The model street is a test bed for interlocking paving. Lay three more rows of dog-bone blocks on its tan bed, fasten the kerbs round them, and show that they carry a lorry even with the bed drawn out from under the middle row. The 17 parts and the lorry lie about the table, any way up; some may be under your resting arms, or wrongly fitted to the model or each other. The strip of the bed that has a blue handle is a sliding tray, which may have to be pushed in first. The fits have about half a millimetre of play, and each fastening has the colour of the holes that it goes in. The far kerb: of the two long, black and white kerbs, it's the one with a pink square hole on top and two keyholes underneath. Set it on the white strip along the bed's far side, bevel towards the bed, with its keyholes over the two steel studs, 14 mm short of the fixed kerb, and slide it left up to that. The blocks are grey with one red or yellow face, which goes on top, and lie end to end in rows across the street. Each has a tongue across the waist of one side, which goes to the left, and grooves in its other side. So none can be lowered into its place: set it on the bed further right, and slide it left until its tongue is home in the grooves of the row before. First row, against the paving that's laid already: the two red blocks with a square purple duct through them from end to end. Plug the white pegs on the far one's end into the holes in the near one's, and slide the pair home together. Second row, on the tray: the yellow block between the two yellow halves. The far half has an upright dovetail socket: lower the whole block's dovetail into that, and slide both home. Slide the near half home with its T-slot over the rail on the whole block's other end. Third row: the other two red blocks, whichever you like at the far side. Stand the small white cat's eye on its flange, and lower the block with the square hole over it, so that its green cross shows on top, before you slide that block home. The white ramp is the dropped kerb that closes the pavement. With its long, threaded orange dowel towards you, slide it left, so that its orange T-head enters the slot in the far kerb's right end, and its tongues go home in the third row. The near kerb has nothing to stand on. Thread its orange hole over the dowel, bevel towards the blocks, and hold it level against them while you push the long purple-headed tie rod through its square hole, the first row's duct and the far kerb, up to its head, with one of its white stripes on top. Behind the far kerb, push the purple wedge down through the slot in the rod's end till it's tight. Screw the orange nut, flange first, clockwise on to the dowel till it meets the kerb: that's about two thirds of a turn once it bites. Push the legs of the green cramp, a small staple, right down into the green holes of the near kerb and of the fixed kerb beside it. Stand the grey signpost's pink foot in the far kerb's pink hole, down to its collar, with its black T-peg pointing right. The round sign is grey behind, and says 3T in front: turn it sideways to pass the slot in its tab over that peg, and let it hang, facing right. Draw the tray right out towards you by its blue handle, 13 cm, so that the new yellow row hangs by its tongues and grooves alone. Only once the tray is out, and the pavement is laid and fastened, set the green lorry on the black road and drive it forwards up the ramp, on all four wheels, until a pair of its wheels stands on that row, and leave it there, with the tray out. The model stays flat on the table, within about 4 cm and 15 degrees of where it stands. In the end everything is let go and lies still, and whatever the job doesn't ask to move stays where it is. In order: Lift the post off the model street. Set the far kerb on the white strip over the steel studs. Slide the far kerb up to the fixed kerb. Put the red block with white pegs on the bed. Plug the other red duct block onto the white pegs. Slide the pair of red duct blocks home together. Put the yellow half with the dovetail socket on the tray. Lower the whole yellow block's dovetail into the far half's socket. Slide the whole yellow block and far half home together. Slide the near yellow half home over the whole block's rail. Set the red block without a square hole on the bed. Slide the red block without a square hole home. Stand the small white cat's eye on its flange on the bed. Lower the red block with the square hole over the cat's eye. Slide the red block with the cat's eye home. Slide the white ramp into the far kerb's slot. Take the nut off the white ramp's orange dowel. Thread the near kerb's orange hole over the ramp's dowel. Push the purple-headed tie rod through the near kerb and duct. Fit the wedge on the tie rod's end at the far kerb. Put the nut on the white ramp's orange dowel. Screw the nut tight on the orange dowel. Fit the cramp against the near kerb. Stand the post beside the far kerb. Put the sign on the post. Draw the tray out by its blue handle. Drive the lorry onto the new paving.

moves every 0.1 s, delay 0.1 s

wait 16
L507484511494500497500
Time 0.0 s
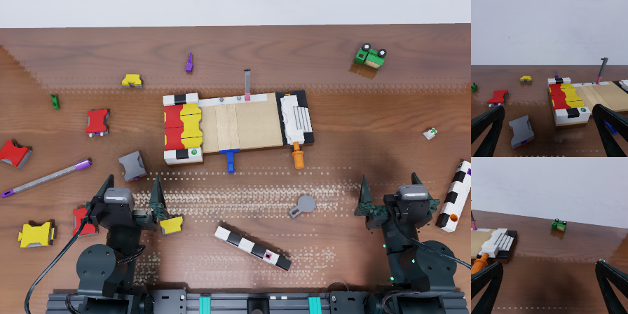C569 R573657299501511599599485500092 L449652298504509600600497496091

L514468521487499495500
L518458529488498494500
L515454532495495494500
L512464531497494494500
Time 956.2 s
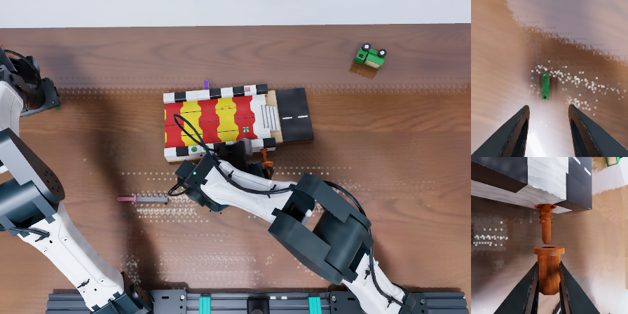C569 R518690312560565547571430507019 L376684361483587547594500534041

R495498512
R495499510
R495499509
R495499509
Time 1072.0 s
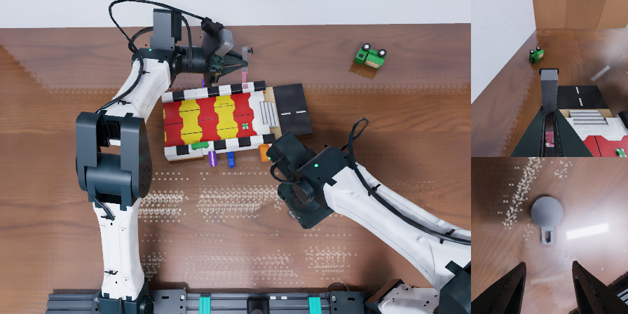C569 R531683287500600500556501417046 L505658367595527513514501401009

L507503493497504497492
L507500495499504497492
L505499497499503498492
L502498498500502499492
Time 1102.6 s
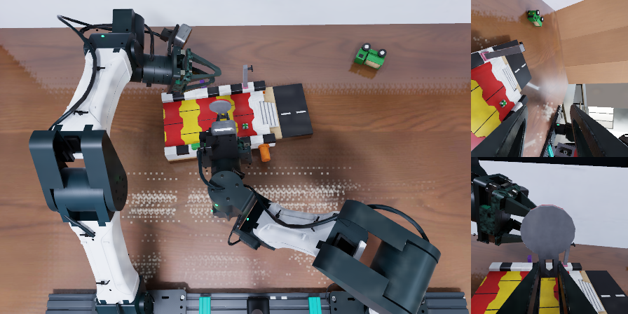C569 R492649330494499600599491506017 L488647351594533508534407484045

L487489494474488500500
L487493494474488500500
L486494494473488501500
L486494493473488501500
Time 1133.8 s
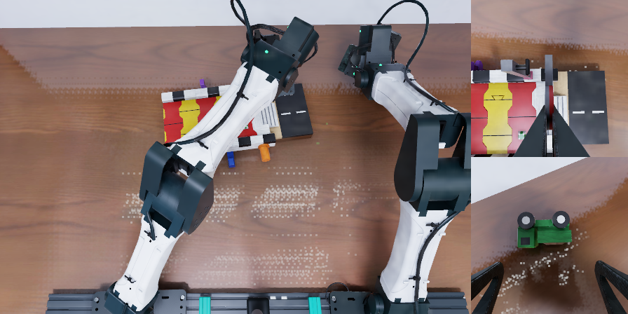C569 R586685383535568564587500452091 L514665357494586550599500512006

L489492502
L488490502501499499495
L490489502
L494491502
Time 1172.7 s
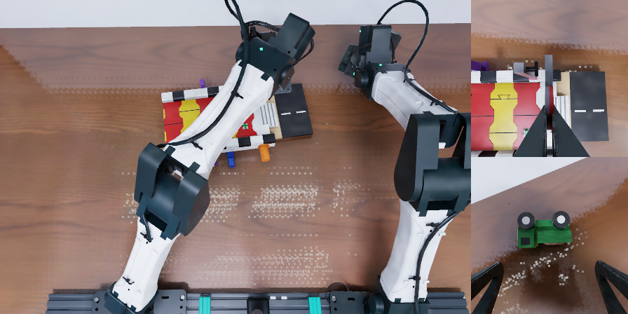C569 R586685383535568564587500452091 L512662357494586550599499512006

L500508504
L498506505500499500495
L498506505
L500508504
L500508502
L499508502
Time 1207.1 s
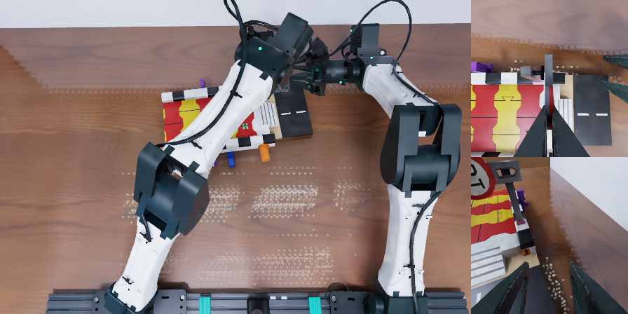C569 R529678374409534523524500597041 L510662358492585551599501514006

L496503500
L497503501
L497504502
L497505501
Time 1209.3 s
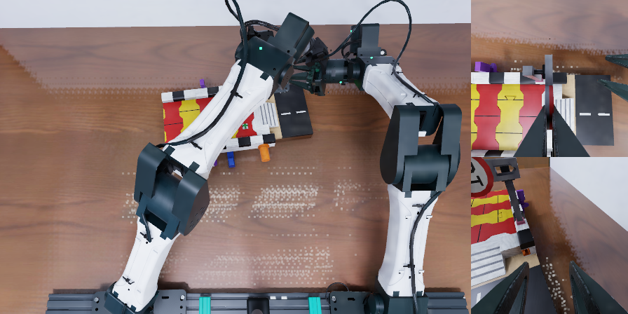C569 R529678374409534523524500597041 L510661358491585552599502514006

L499509499
L499508499
L499508499
L498508500
L498508500
L499508499
L499508499
L499508499
L499508499
L499508499
L498509500
L497509499498500502495
L497510499498500502495
L497511499498499503495
L497511499498499503495
L496511499498499503495
L497509499498500502495
L497508499
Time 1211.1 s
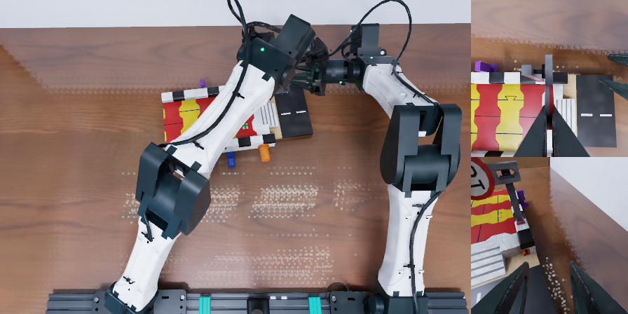C569 R529679374409534523524500597041 L510662358489585551599504514006

L497508499
L497508499
L497508499
L497508499
L497508499
L497508499
L497508499
L497508499
L497508499
L497508499
L497508499
L497508499
L497509499
L497509499498500502495
L497510499497500502495
L497510499497500502495
L497509499
L498504500
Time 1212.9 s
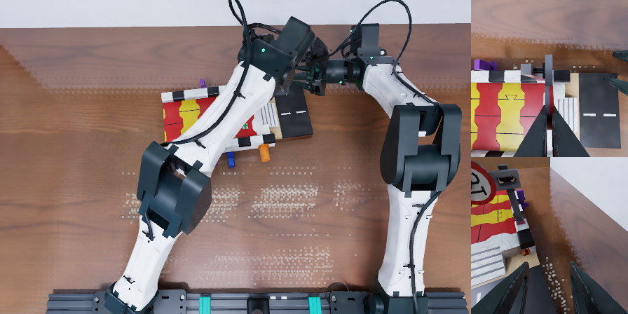C569 R529679374409534523524500597041 L510664357488586550599506514006

L499504500
L498504500
L499504500
L498504500
L498504500
L498504500
L498504500
L498504500
L499504500
L499504500
L499504500
L499503500
L499503500
L499502500500499500495
L499501501
hold
L499500501
L499499501
L499499502
L499497502501499500495
L497497502
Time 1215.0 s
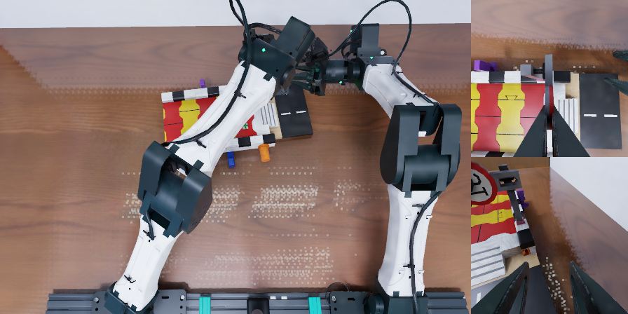C569 R529679374409534523524500597041 L510664358488586550599506514006

L496498501501499501495
L495498501501498502495
L494498501501498503495
L494497501501498502495
L495497502502498502495
L495497502502498502495
L494498501
L494498501
L494498500
L494498501
L494498501
L494498501
L494498501
L494498501
L494498500
L494498501
L494498501501501503495
L495497501500504505495
L494498500501501503495
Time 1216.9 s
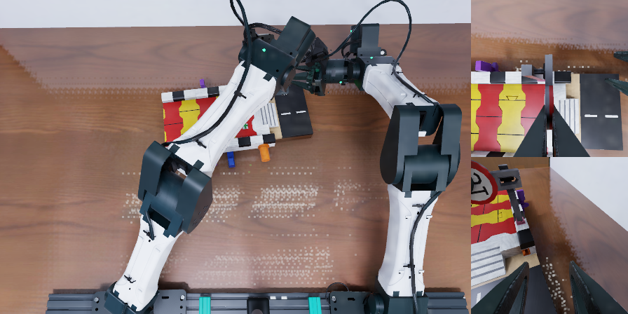C569 R529679374409534523524500597041 L509664358487585551599507514006

L495498501501497500495
L495498500502493498495
L496497500502491497495
L495497500501495499495
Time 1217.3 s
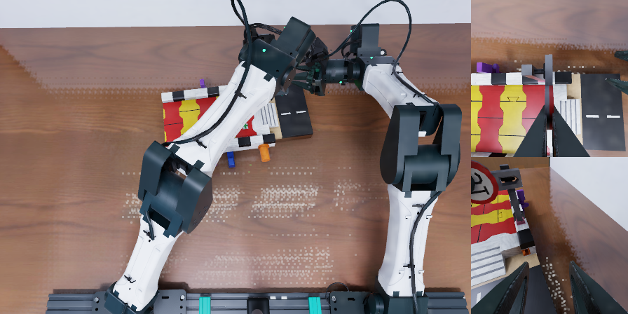C569 R529679374409534523524500597041 L509664358486585551599508514006

L495497501501499501495
L495497501500502503495
L495498500500504505495
L495497501500501502495
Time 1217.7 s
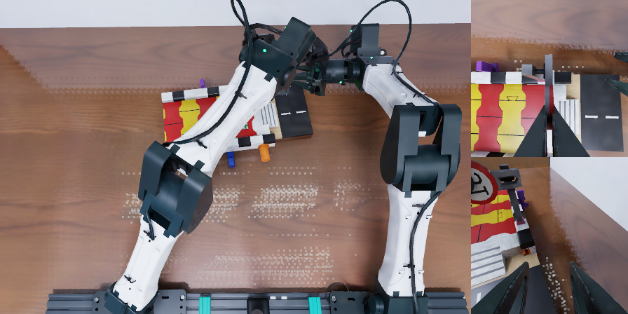C569 R529679374409534523524500597041 L509664358486585551599508514006

L495498500501497500495
L496497500501494498495
L495498500502492496495
L496497501501495498495
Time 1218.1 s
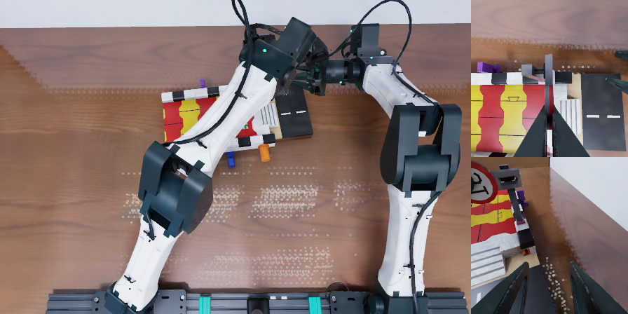C569 R529679374409534523524500597041 L509664358486585551599508514006

L495498500500499501495
L495497501
L496497501
L495497501
L496497501
L495497501
L496497501
L496497501
L496497501
L496497501
L496497501
L496497501
L496497501
L496497501
L495497501500500502495
L494498501500502503495
L494498501500500503495
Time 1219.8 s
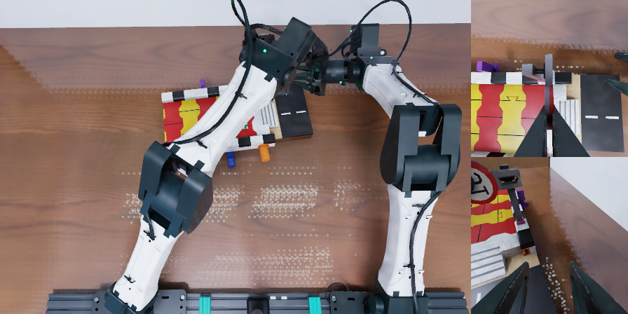C569 R529679374409534523524500597041 L509664358486585551599508514006

L493499500500498502495
L493498500501496500495
L493498500501494500495
L492498500501495501495
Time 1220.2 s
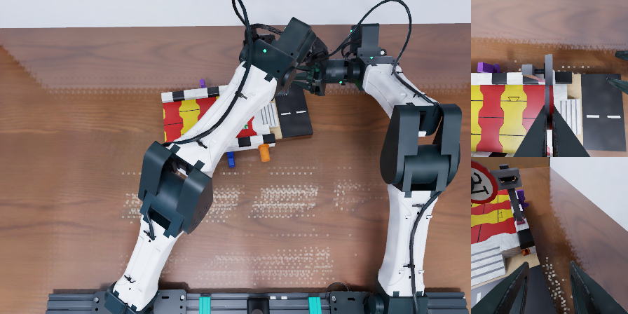C569 R529679374409534523524500597041 L509664358486585551599509513006

L492498500501496501495
L493498500500498502495
L495500499499501502495
L495499500500500501495
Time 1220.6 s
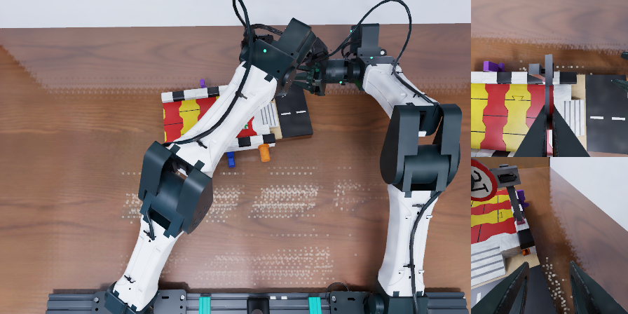C569 R529679374409534523524500597040 L508664357483584551598511515006

L495499500500498500495
L496499500
L497499500
L497499500
L497499500
L497499501
L497499500
L497499500
L497499500
L497499501
L497499500
L497499500
L497499500
L497499500
L496501500500498500509
L496502500
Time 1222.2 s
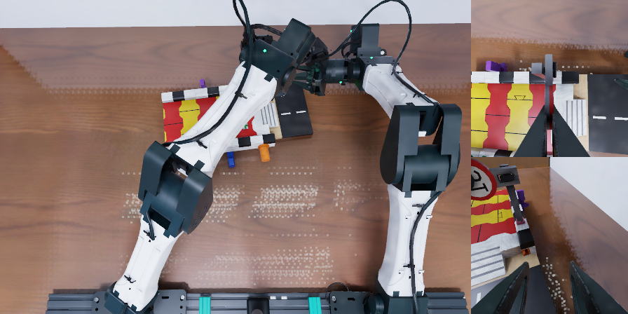C569 R529679374409534523524500597040 L507664357482584551598512515006

L495505500499498501500
L495507500
L495509500498498502500
L495512500498498502500
L496514501498498502500
L496516501497498502500
L495519500496498503500
L496520500496498502500
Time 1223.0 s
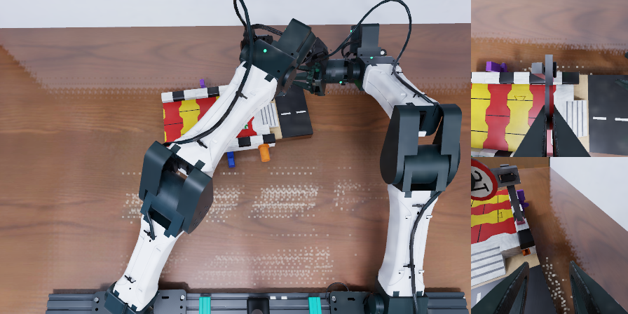C569 R529679374409534523524500597040 L507664358481584551598513515007

L496522499496498502500
L496524499495499502500
L495524498495499502500
L495524497495499503500
L495523497495499502500
L495523497495499502500
L495523497495499502500
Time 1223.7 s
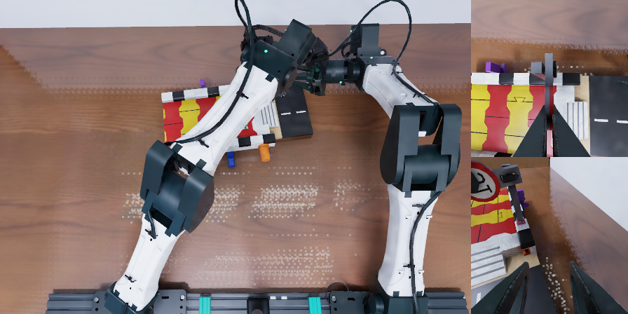C569 R529679374409534523524500597040 L507665358480584551598513516007

L495522497495499502500
L495522497495499502500
L495521497495499502500
L496521497495499502500
L496521497495499502500
L496520497495499502500
L496520497495499502500
L496519498495499501500
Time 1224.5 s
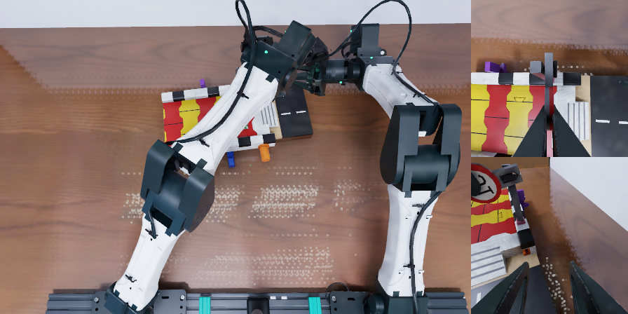C569 R529679374409534523524500597040 L507666358480584551598514516007

L497519498495499501500
L497518498496499501500
L497518498496499501500
L497518498495499501500
L496518497495499501500
L497517498496499501500
L497517498496499501500
L497517498496499501500
L497517498496499501500
L497517497496499501500
L497516497496499501500
L497516497496499501500
L497515497496499501500
L497514497496499501500
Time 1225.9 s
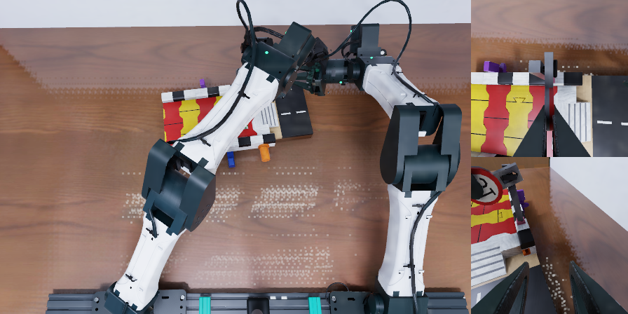C569 R529679374409534523524500597040 L507667358479584550598515516007

L497514498496499500500
L497513498496499500500
L498512498497499500500
L498512498497499500500
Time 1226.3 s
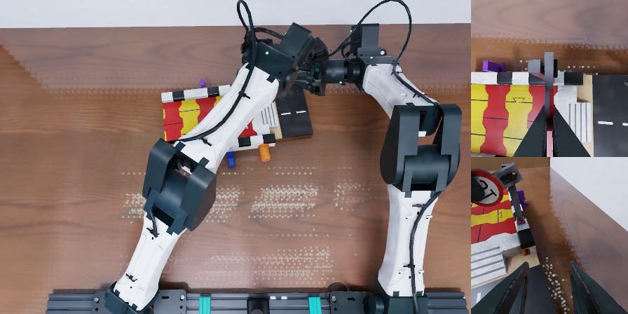C569 R529679374409534523524500597040 L507667358479584550598515516007

L497511498497499500500
L497511497497499500500
L497511497497499500500
L497510497497499500500
L497510497497499500500
L497510497497499500500
L497510497497499500500
L497510497497499500500
L497510497497499500500
L498509498497499500500
L498508498497499500500
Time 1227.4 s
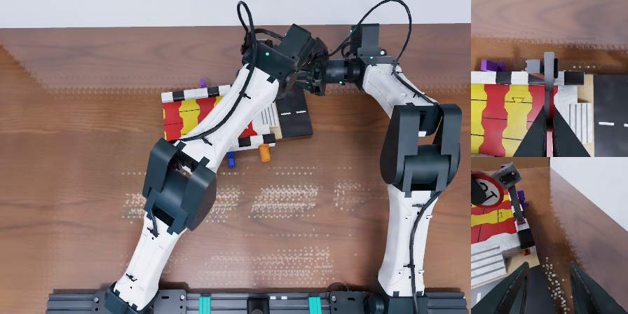C569 R529679374409534523524500597040 L507668358479584550598515516007

L498507498
L498507498
L498506498
L498506498
L498506498
L498508498497500500500
L498511498496500501500
L498514498496500501500
L498516498496500501500
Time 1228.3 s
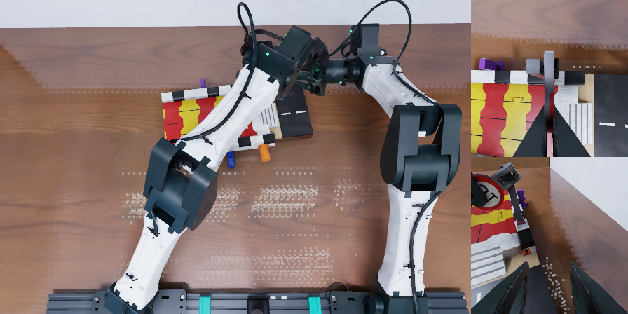C569 R529679374409534523524500597040 L507669358478584549597515517007

L497515498496500501500
L497515498496500501500
L497515497496500501500
L497514497496500501500
L497514497495500501500
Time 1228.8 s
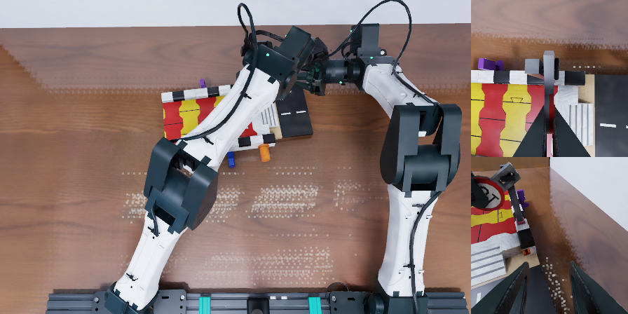C569 R529679374409534523524500597040 L507670358478584549597515517007

L497513497495500501500
L498513497496500501500
L498512497496500501500
L498512497496500501500
L498512497496500501500
L498512497496501501500
L498512497496501501500
L498512497496501501500
L498512497496501501500
L498512497496501501500
L497512497496501501500
L499507498497500501490
L500503499499500500494
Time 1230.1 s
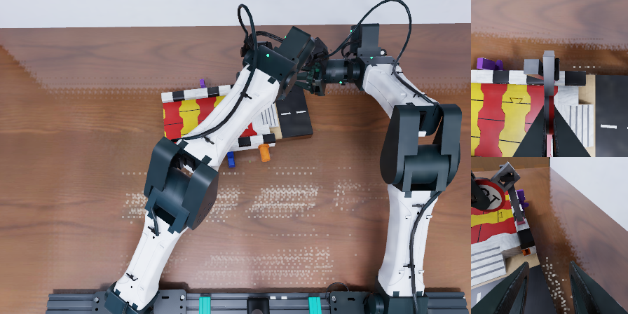C569 R529679374409534523524500597040 L507670358478584549597515517007

L500503499499500500519
L500503499499500501519
L501501499499500500513
L506488502503501497500
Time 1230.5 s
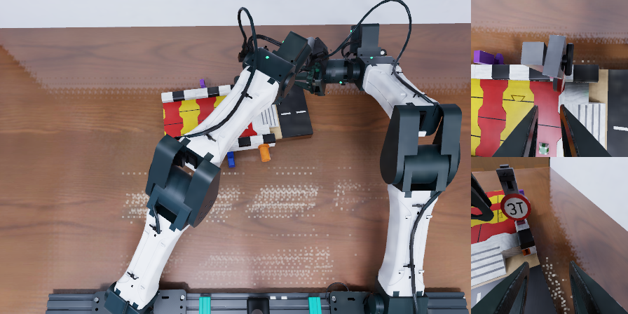C569 R529679374409534523524500597040 L504676357474586544596520517024

L509479504505502496500
L510477504506502496500
L511475505506502495500
L510475505506502495500
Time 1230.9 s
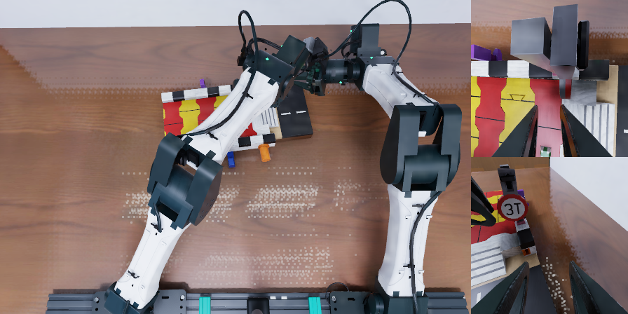C569 R529679374409534523524500597040 L503678356473586542596522517024

L512470503507502495500
L514464500507502495500
L515459497507502495500
L517453496508501494500
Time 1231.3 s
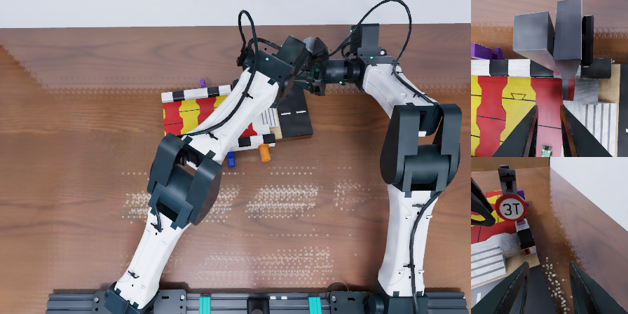C569 R529679374409534523524500597040 L503678355472587541596523517024

L521444496510502493500
L524436497512502492500
L527432494513503492500
L528429493513503492500
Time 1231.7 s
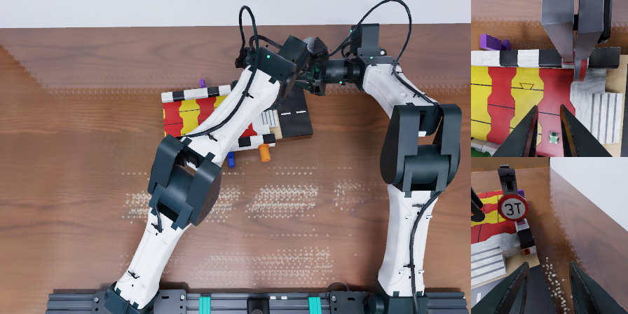C569 R529679374409534523524500597040 L502675352470588538595525518024

L525435496513502492500
L522443502514502491500
L518454503512502492500
L516457501511502493500
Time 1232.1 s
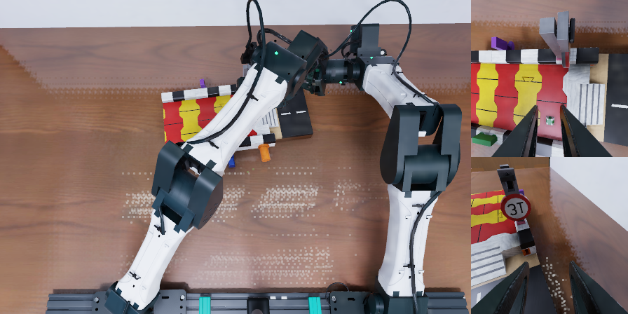C569 R529679374409534523524500597040 L505669351471587540595524518024

L516457501511503493500
L516457501511503493500
L516458501510503493500
L516457501510503493500
L516457501510503493500
L516457502511503492500
L517458502511503492500
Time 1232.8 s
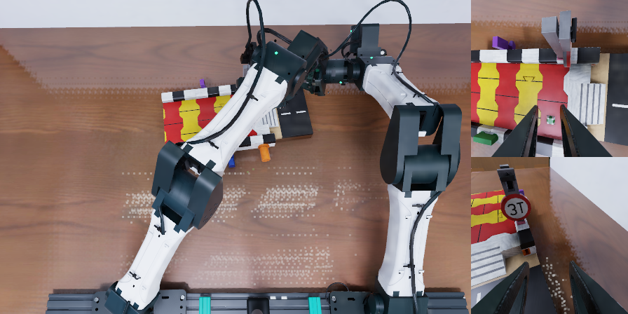C569 R529679374409534523524500597040 L505669350470587539595524518024

L516458502511503493500
L516458501510503493500
L515458501510503493500
L500500500500500500500
hold
L503498499
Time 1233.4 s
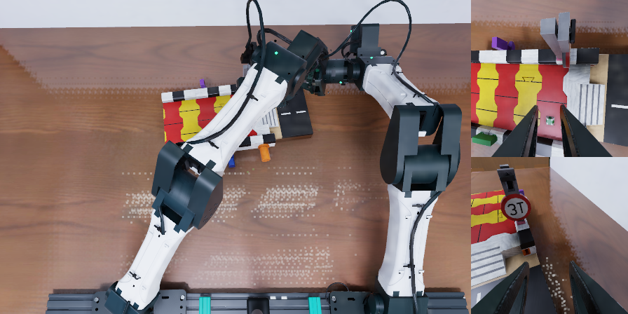C569 R529679374409534523524500597040 L505670350470587539595525518024

L506490502503501498500
L507482503505501497500
L508481503505501496500
L508481503505501496500
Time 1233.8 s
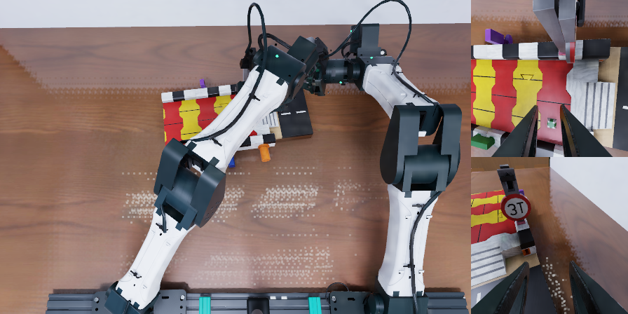C569 R529679374409534523524500597040 L504673350468588536595527518024

L508470503507501495500
L508459503509501493500
L508449502511501492500
L508439502513501490500
L508429501515501489500
L507422500517502488500
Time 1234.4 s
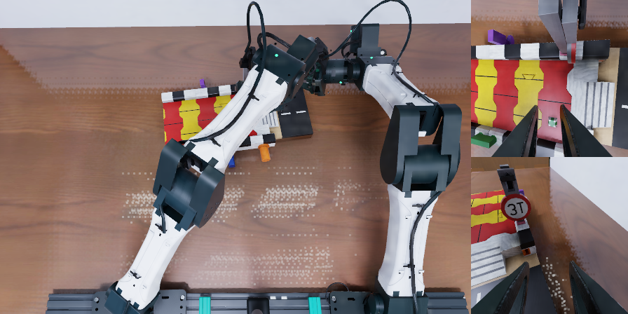C569 R529679374409534523524500597040 L504671350469587537595526518024

L506422498517502488500
L506425497516502488500
L507438499514502490500
L507450500512502492500
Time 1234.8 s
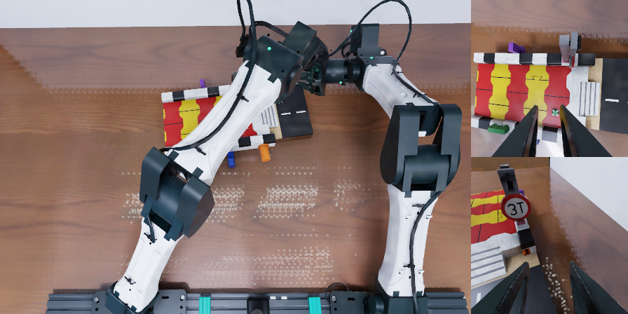C569 R529679374409534523524500597040 L503659349473586544596520520024

L507458500510501493500
L507460500510501493500
L507460501510501493500
L507460501510502493500
L507460501510502493500
L507460500510502493500
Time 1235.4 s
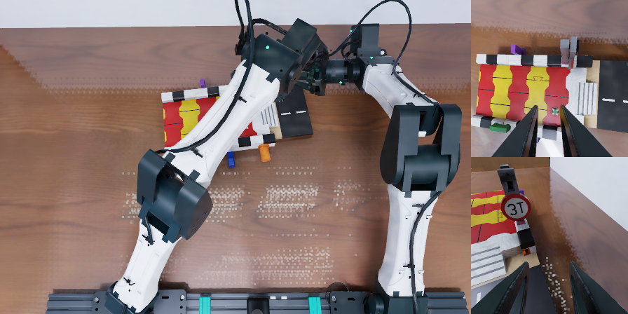C569 R529679374409534523524500597040 L503657349474586545596519520024

L507459500510502493500
L507458500510502493500
L507456501510502493500
L507456501510502493500
